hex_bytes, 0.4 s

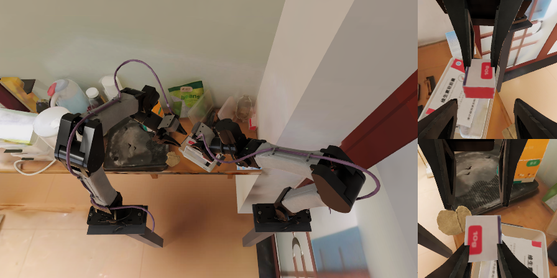R -44 745 408, -79 50 35, 39 -4 92, 21. L -98 734 423, 80 51 -31, -36 1 -93, 49. Camera 922, 1 87 50, 100 -1 0

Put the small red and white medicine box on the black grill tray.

7FE7FF8067FF800800FFF7FB8078907FD820800761
